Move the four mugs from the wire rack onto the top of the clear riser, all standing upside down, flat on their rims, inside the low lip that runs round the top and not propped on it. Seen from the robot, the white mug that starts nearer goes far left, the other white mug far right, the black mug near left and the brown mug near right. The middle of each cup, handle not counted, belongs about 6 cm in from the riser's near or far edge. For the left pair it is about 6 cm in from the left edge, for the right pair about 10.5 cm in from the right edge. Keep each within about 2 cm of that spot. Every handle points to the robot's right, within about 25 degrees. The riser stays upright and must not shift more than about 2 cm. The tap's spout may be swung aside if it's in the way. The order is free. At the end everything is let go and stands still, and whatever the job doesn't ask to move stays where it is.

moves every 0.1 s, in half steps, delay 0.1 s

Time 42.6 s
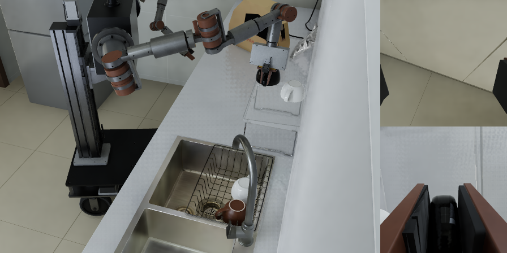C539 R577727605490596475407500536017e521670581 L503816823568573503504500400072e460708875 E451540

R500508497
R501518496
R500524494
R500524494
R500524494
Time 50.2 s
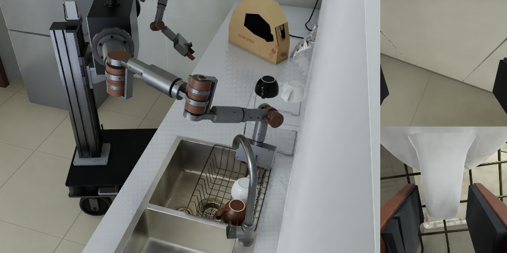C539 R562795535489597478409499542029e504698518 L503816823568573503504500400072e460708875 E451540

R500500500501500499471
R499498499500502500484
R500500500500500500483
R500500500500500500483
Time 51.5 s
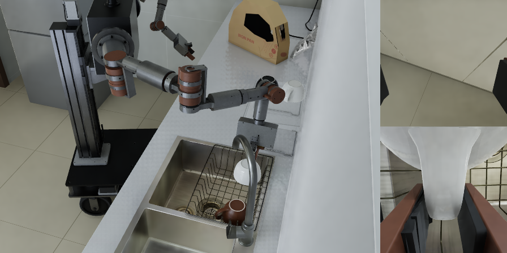C539 R561767536493597477404500527018e500686514 L503816823568573503504500400072e460708875 E451540

R494448506500464500490
R495448509501466499490
R493448510501464499490
R493448507500464500490
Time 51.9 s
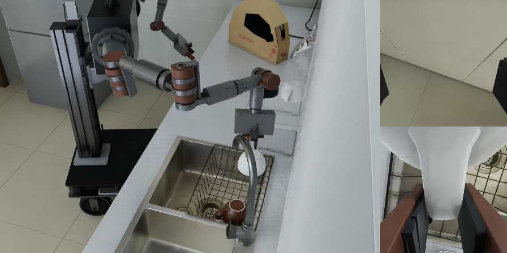C539 R559757537499597476400499503018e497682511 L503816823568573503504500400072e460708875 E451540

R493448507500464500490
R495450509500464497490
R495450509500466497490
R496452507500464500490
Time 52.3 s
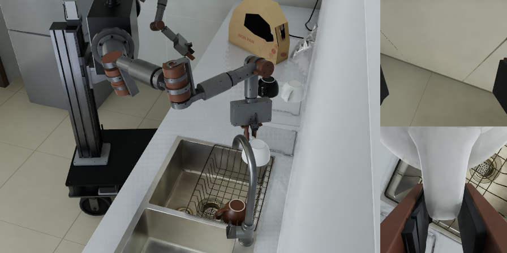C539 R557745539507597476404499471018e492678508 L503816823568573503504500400072e460708875 E451540

R499456507501464499490
R502464507501466499490
R503470506500464500490
R507478507500464500490
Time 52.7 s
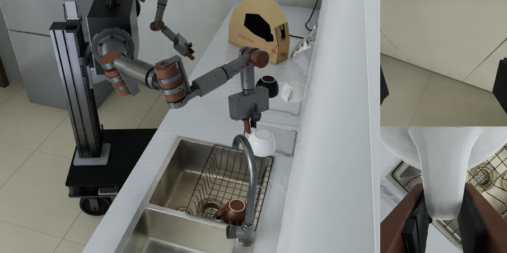C539 R557737541513597479416499445018e489676506 L503816823568573503504500400072e460708875 E451540

R511482505500464500490
R511484505500464500490
R511486505501466499490
R510486504501466499490
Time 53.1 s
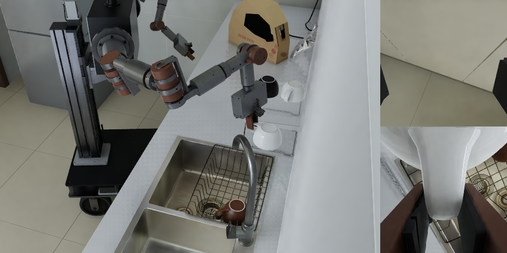C539 R560734542518597484435500424018e488676505 L503816823568573503504500400072e460708875 E451540

R510486504500464500490
R511486505500464500490
R511486505500464500490
R510486507500464500490
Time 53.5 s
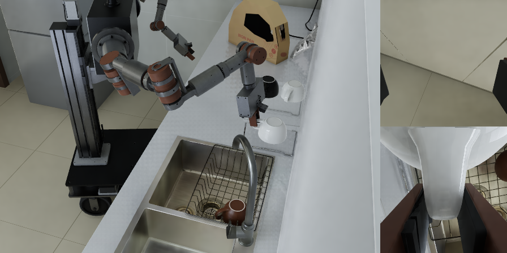C539 R562732543522597489460499408018e486676504 L503816823568573503504500400072e460708875 E451540

R510486507500466500490
R511486505501466499490
R511486505501464499490
R510486504500464500490
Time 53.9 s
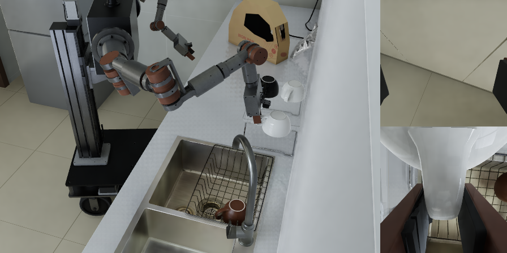C539 R564729545524597496487499401018e486676503 L503816823568573503504500400072e460708875 E451540

R510486504500464500490
R511486505500466500490
R511486505500466500490
R510486507500464500490
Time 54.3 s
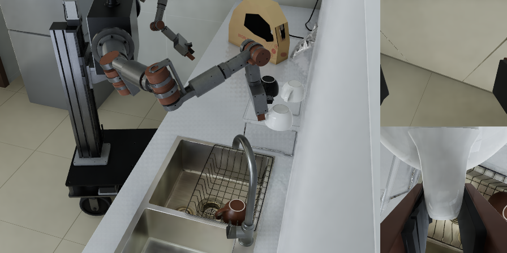C539 R566726546524597503515499401018e486676504 L503816823568573503504500400072e460708875 E451540

R510486507500464500490
R511486505500464500490
R511486505500464500490
R510486507501466499490
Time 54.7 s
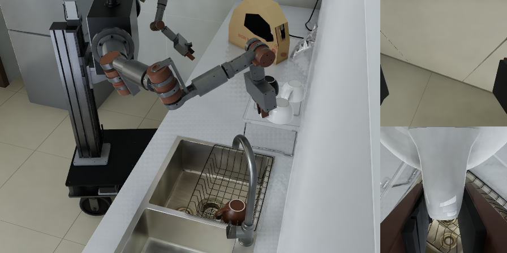C539 R568723547522597509543499410018e488676505 L503816823568573503504500400072e460708875 E451540

R510486507501466499490
R510488504500464500490
R510486507500464500490
R506492506500482500490
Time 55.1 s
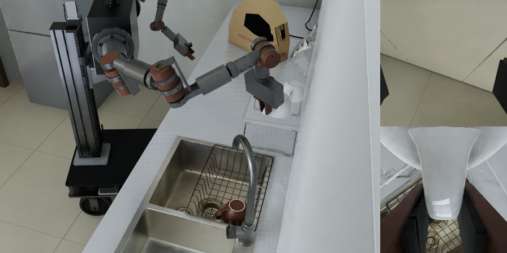C539 R570720548519597516566499425018e490675507 L503816823568573503504500400072e460708875 E451540

hold
hold
hold
R513502510500496500490e512498511
R540510533500484500490e539498537
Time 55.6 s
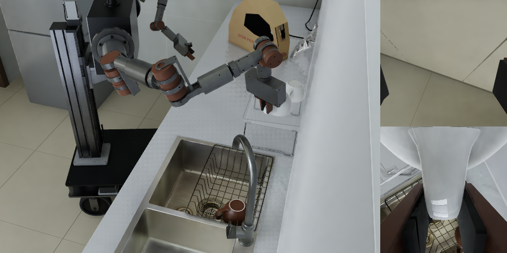C539 R571720549518597516568499427018e494675511 L503816823568573503504500400072e460708875 E451540

R564522564500472500490e565502565
R570536580499470501490e574508579
R560542579499472501490e567514578
R538532556501482501490e542512554
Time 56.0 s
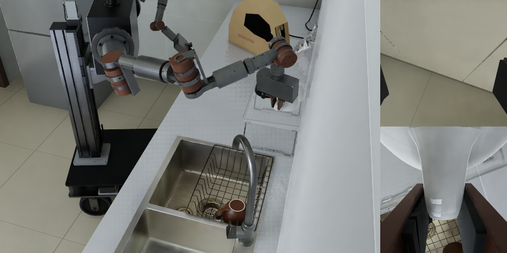C539 R585726564515597519582499443018e504676521 L503816823568573503504500400072e460708875 E451540

R513516524501494501490e518506522
R502504507
hold
hold
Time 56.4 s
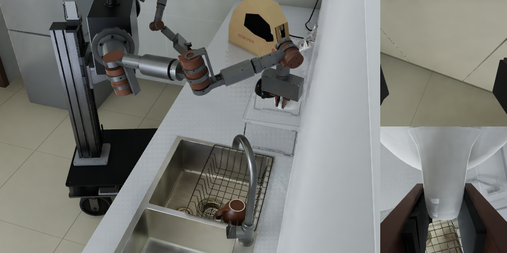C539 R588729568513597520584500446018e509678527 L502816823568573503505500400072e459708875 E451540

hold
R503508497
R504518493
R503522494
R504522496
R506520494
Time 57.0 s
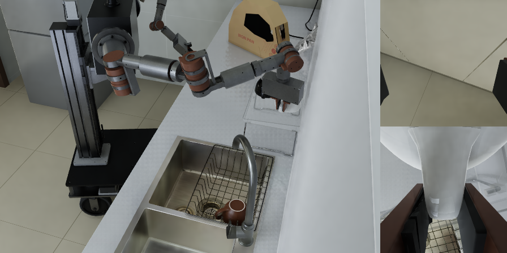C539 R589733567514597520584500446018e509680526 L502816823568573503505500400072e459708875 E451540

R504520496
R506520497
R506522497
R506522497
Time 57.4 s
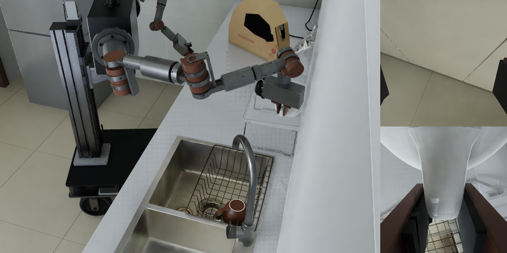C539 R590737566514597520584500446018e509681526 L502816823568573503505500400072e459708875 E451540

R506520497
R504518499
R501514499
R500510500
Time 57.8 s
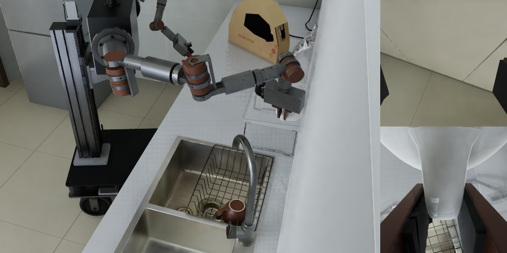C539 R591741565513597520584500446018e510683526 L502816823568573503505500400072e459708875 E451540

R500506500
R499504501499500501514
R499502501499500501511
hold
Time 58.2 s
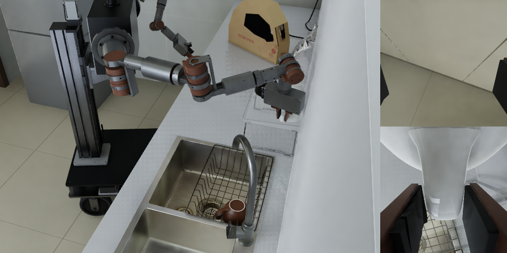C539 R591742566513597520584500446030e510684526 L503816823568573503505500400072e459708875 E451540

hold
hold
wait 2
R499468499
R499436499500502500500
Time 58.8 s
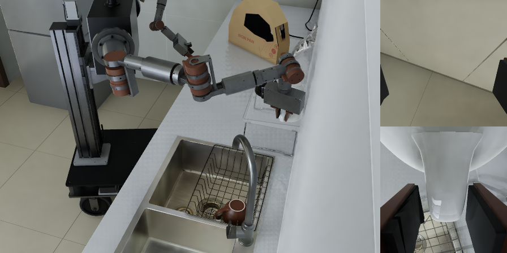C539 R590740565512597520584500446028e510682526 L503816823568573503505500400072e459708875 E451540

R496428499503510497500
R489430497503516497500
R483432492503522497500
R479434491501528496500
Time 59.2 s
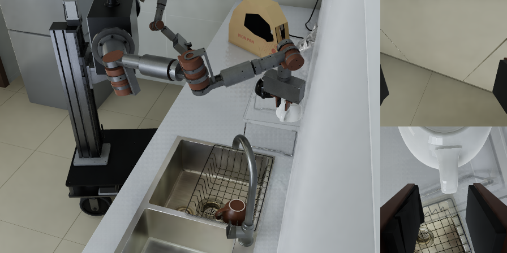C539 R588725565516597520577501436028e508677526 L502816823568573503505500400072e459708875 E451540

R487462493500516497500
R497490497
hold
hold
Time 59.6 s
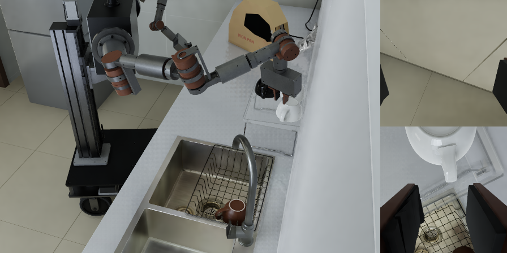C539 R586720564519596519572500430028e505674523 L503816823568573503505500400072e459708875 E451540

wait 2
R498504490e496502493
R494520466497506497500e481508471
R483542437494514494500e459518444
R464564413494520494500e438526423
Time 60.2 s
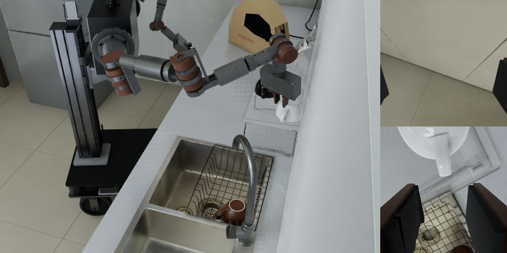C539 R585724557522596516569496427028e499677516 L502816823568573503505500400072e459708875 E451540

R446580401496524496500e418532412
R425592400496524496500e401536410
R403602407499524496500e384538410
R388604426504522499500e375536422
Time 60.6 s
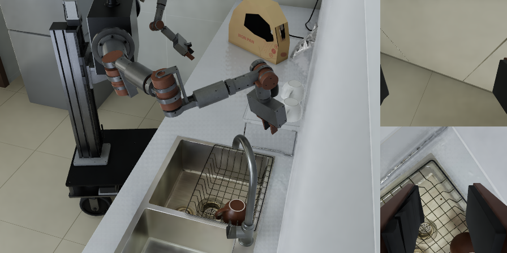C539 R570744537529595509554492416028e480684499 L502816823568573503505500400072e459708875 E451540

R377598449507520501500e374532437
R376586473507518501500e380528451
R391568489509514503500e398522468
R411550500510510501500e418514479
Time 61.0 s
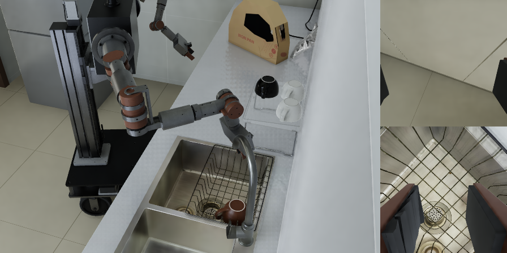C539 R545763531529595511543497410028e458690488 L503816823568573503505500400072e460708875 E451540

R448530502507508501500e452508490
R480510500e484504496
hold
hold
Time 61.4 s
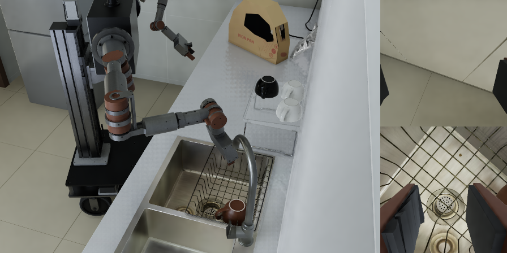C539 R538766530530595512539500408028e448691485 L503816823568573503504500400072e460708875 E451540

hold
hold
R503506453500508500500e480502498
R499524342503526497500e436510492
R475536257501540496500e401514491
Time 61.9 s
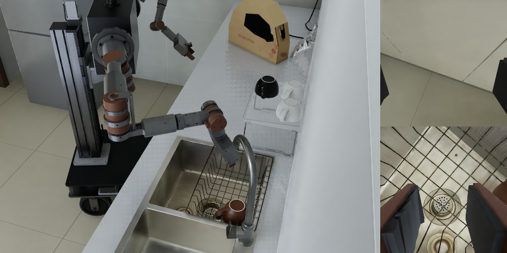C539 R540768517532594511533500406028e443692485 L502816823568573503505500400072e460708875 E451540

R458530293499534496500e418510496
R474514408499516499500e463504501
R491504483
hold
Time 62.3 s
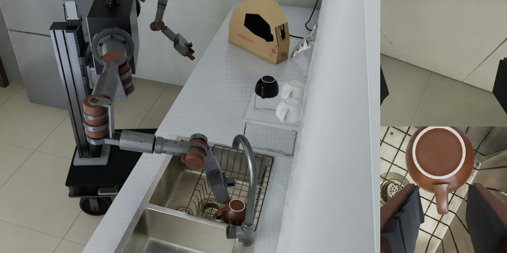C539 R533773488534594505517499401028e432694484 L503816823568573503504500400072e461708875 E451540

hold
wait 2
R497510500500500503500
R492522500500498506500
R493516502
